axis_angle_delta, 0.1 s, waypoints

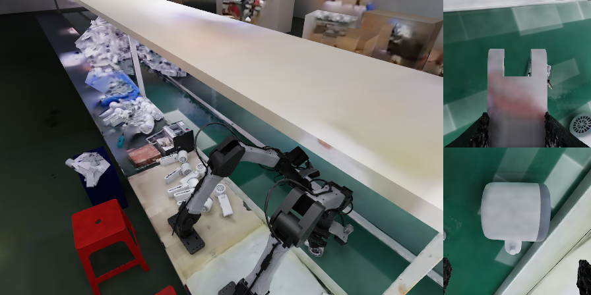R 380 -162 69, -4 5 -100, -90 -43 1, 93. L 500 -23 101, 40 -53 -75, -36 -84 40, 40. Camera -238 -383 931, 47 63 -61, 80 -60 0

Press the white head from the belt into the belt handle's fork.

right position: 0.7 -1.4 -2.2; rotation: 0.02 -0.22 -0.97 0.5; gripper: 9.4
left position: 0.0 0.0 0.0; rotation: -0.58 0.48 0.65 0.9; gripper: 0.0
